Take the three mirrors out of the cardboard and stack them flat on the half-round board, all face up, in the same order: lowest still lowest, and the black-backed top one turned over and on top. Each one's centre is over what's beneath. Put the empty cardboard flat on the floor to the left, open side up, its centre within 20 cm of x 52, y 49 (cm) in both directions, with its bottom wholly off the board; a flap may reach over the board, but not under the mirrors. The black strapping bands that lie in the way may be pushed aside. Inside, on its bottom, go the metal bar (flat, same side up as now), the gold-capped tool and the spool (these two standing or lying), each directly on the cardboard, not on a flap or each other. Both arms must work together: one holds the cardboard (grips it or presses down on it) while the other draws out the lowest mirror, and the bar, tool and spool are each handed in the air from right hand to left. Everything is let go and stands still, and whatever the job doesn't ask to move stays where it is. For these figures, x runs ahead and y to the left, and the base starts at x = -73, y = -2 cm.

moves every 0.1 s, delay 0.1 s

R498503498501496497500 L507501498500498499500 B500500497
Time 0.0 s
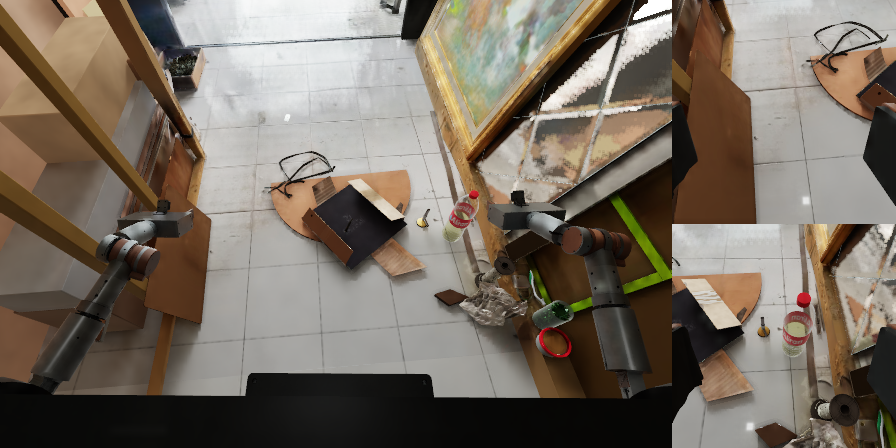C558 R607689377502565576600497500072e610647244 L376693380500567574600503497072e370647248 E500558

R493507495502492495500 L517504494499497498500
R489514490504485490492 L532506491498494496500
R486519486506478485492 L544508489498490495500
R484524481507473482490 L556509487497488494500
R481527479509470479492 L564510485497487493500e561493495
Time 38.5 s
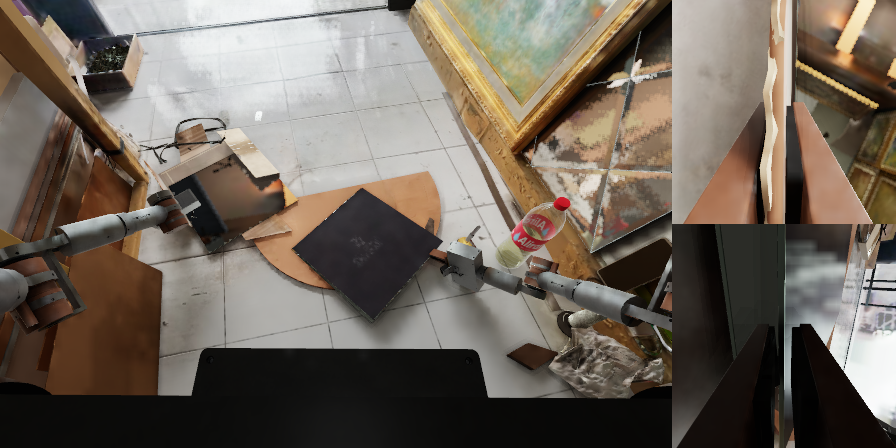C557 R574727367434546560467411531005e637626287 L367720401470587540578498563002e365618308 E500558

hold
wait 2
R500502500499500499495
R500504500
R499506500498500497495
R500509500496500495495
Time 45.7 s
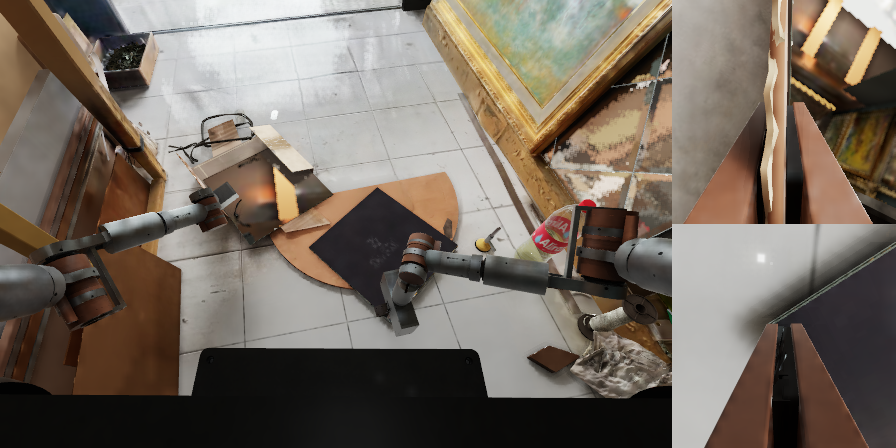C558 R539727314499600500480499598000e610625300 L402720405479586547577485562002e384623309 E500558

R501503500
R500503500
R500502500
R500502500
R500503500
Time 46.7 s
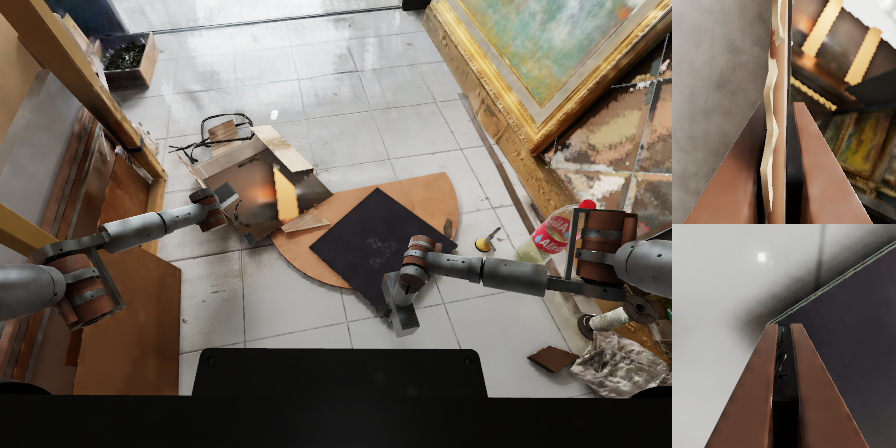C558 R540729314499600500480500598000e609626299 L402720405479586547577485562002e384623309 E500558

R499503500
R500503500
R500502500
R500502500
R500503500
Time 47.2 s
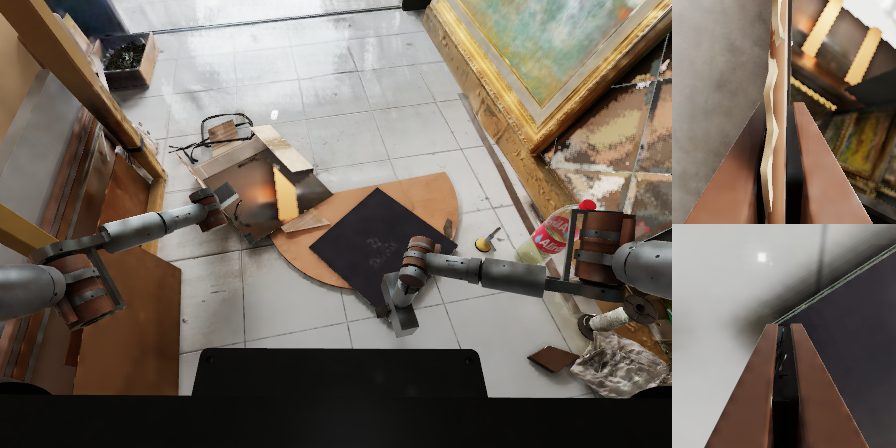C558 R540731314499600500480500598000e609626299 L402720405479586547577485562002e384623309 E500558

R500503500
R500503500
R500503500
R500502500
R500502500
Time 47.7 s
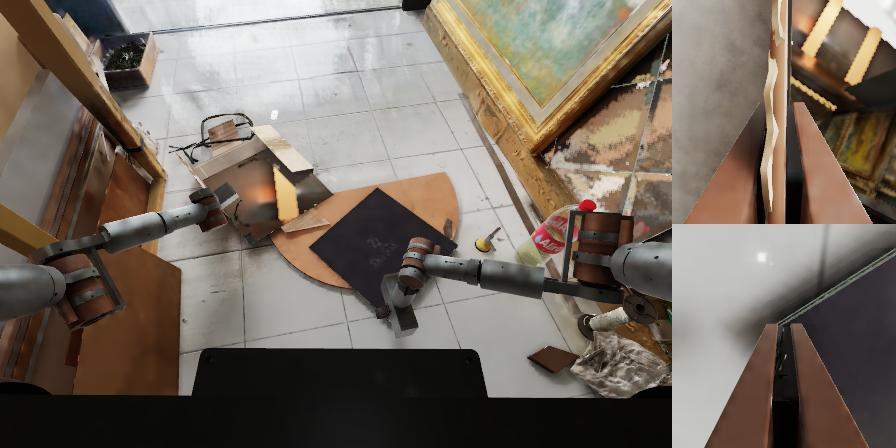C558 R540732314499600500480500598000e608626298 L402720405479586547577485562002e384623309 E500558

R501503500
R501503500
R500503500
R500503500
R500502500
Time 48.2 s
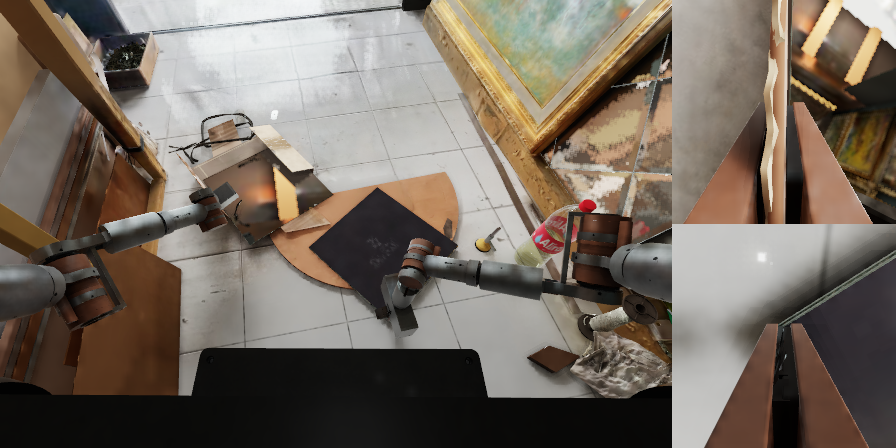C558 R540733314499600500480500598000e608626298 L402720405479586547577485562002e384623309 E500558

R500502500
R500503500
R500503500
R500502500
R500502500
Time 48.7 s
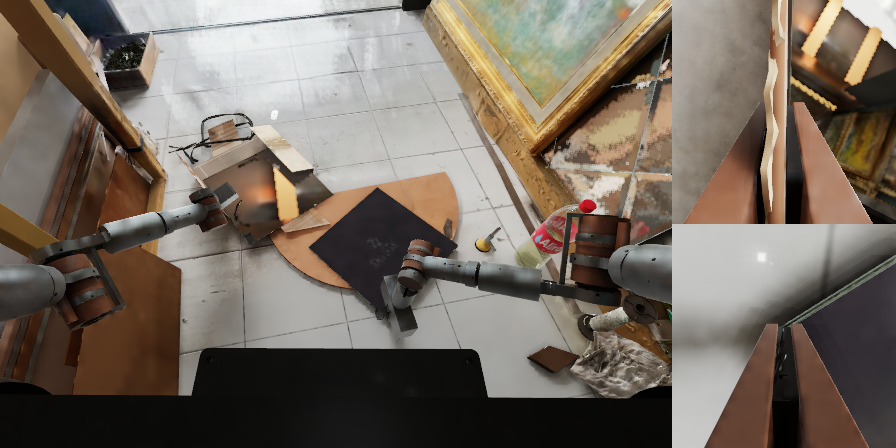C558 R540734314499600500480500598000e607627297 L402720405479586547577485562002e384623309 E500558

R500503500
R500503500
R500503500
R500500500
R500500500
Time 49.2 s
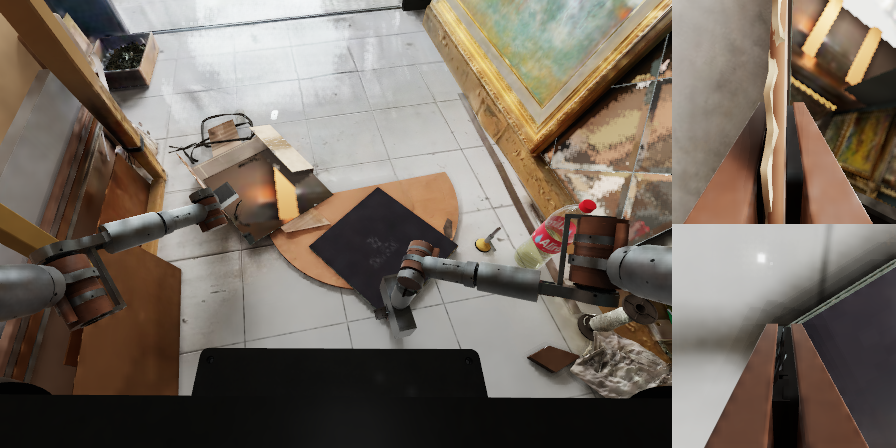C558 R539735315499600500480500598000e607627297 L402720405479586547577485562002e384623309 E500558

hold
hold
R500502500
R500503500
R501502500
R501502500
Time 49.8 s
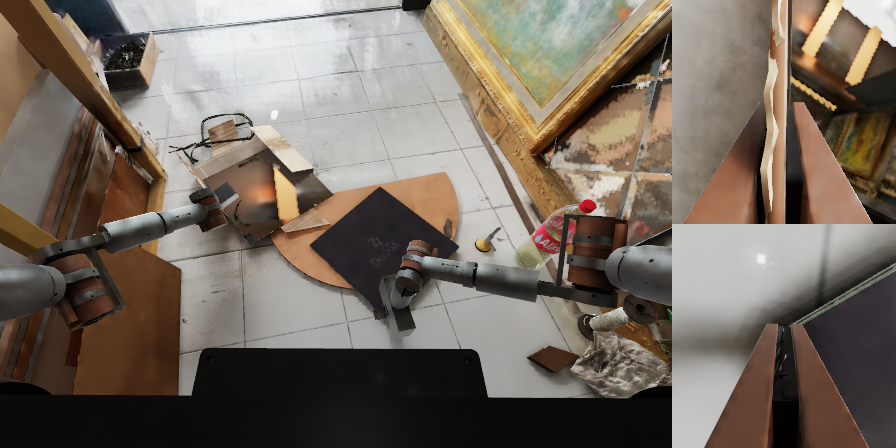C558 R538735315499600500480500598000e606627297 L402720405479586547577485562002e384623309 E500558

R500503500
R501503499
R500500500 B500500500
R500500500
R501500499
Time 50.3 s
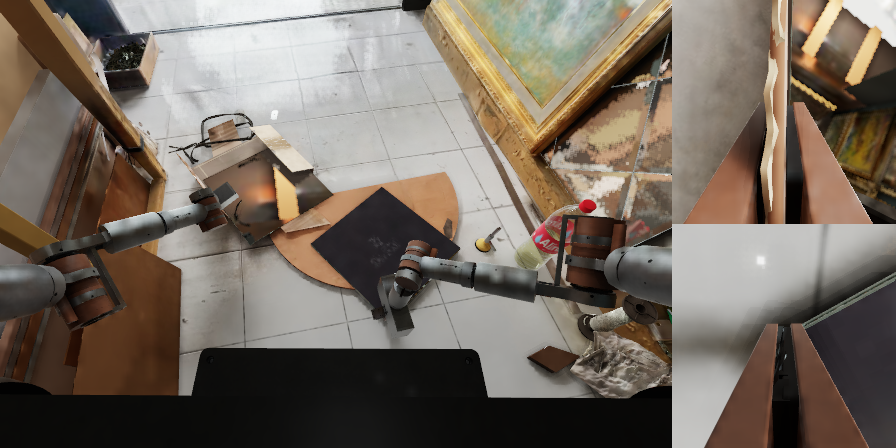C558 R537735315498600500480499598000e605627297 L402720405479586547577485562002e384623309 E500558

R501495499
R501495500
hold
hold
hold
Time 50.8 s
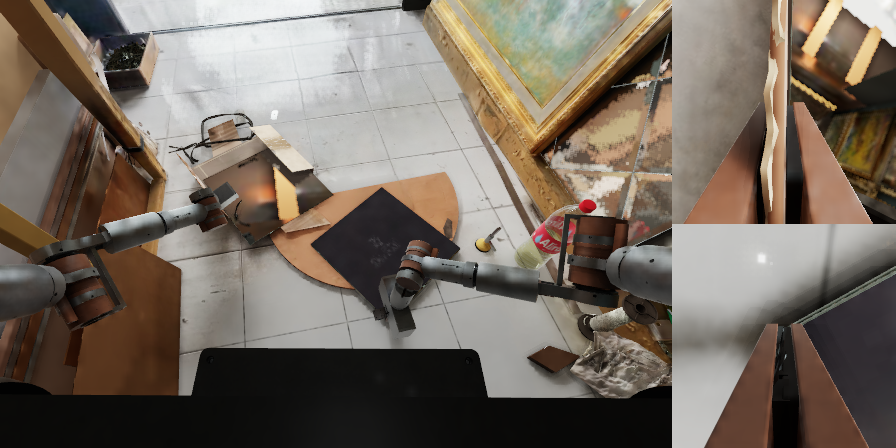C558 R538735314499600500480500598000e606627297 L402720405479586547577485562002e384623309 E500558

R500499498
R501498495
R501500497
R500503500
R501503499
R502503498
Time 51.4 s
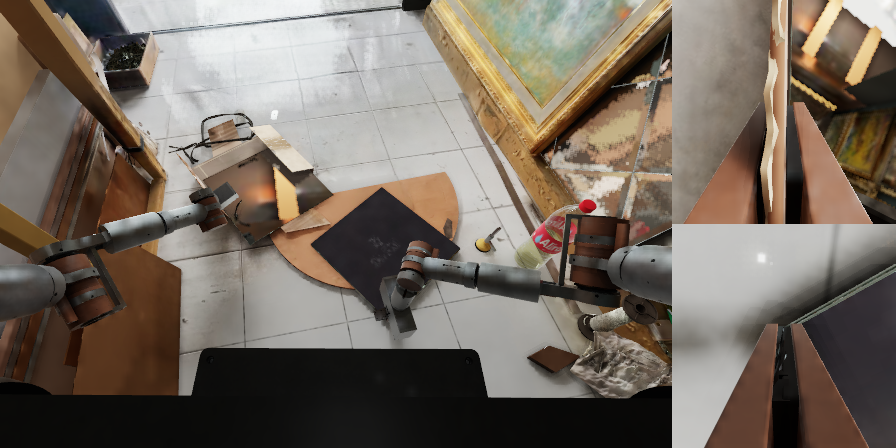C558 R539734314499600500480500598000e607627297 L402720405479586547577485562002e384623309 E500558

R502503499
R502503499
R502503499
R502503498
R502503498
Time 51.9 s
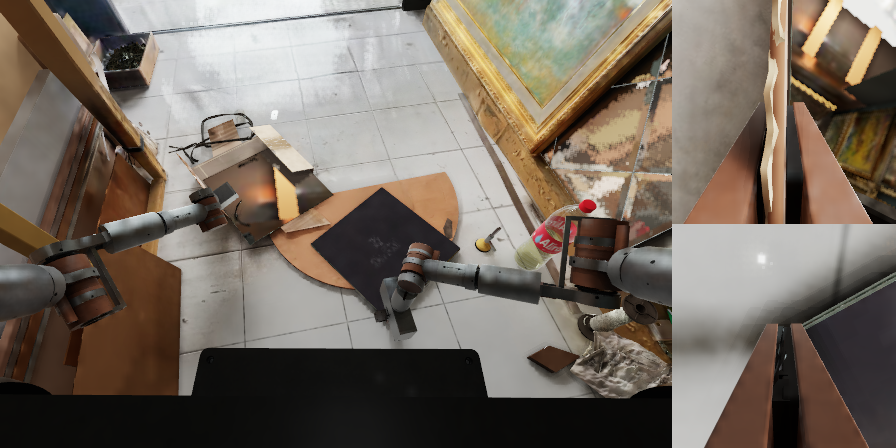C558 R539735313499600500480499598000e607627296 L402720405479586547577485562002e384623309 E500558

R502503498
R502502498
R502502499
R502502499
R502501499
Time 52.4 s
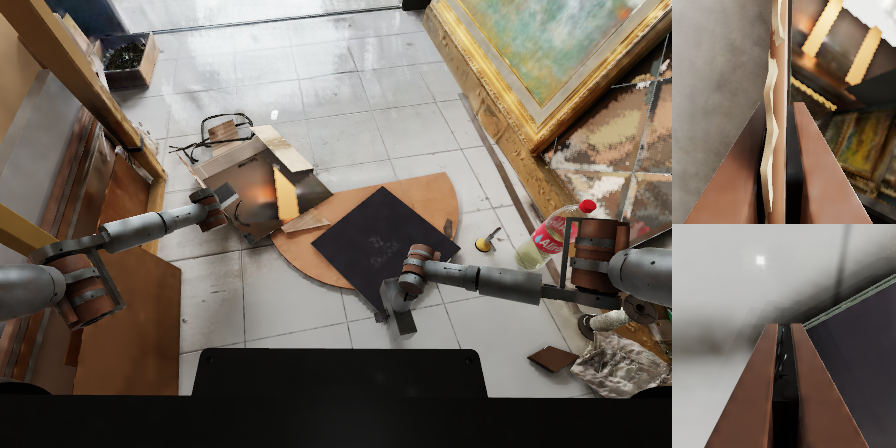C558 R539736313498600501480499598000e607628296 L402720405479586547577485562002e384623309 E500558

R501501499
R501502499
R502502499
R501502499
R501502499
R501502499
R501502499
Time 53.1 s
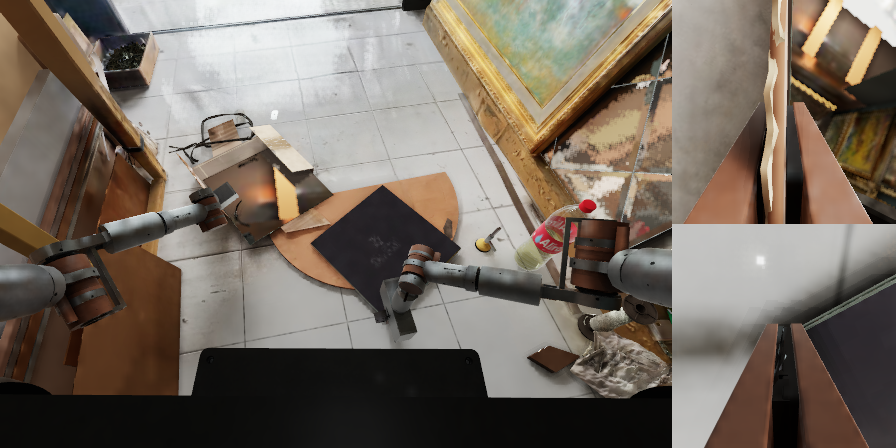C558 R539736313498600501480499598000e607628296 L402720405479586547577485562002e384623309 E500558

R501502499
R501501499
R501501499
R502502499
R501502499
R501502499
R501502499
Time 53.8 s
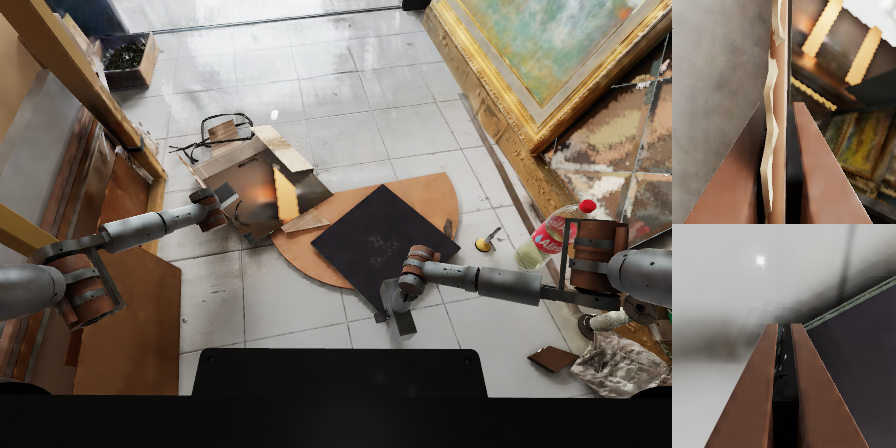C558 R539737313498600501480499598000e607628296 L402720405479586547577485562002e384623309 E500558

hold
R502501499
R502501499
R501502500
R501502499
R501502499
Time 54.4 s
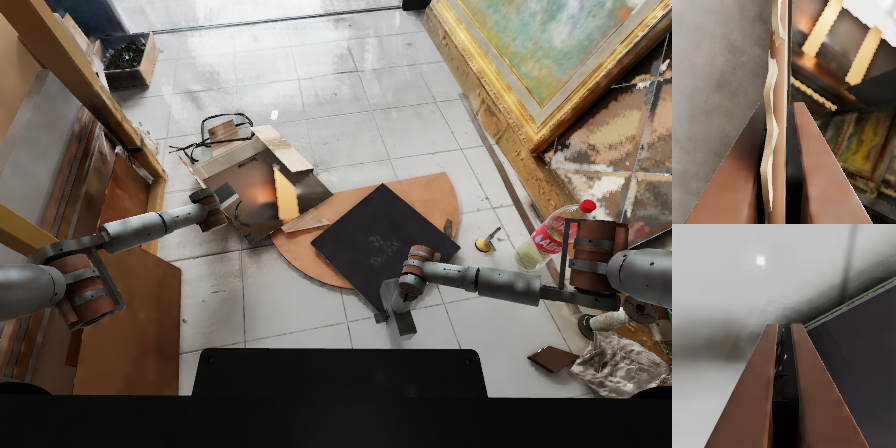C558 R539737313498600501480499598000e607628296 L402720405479586547577485562002e384623309 E500558

R501502499
R501502499
R501501499
R501501499
R501502499
R501502500
R501502500
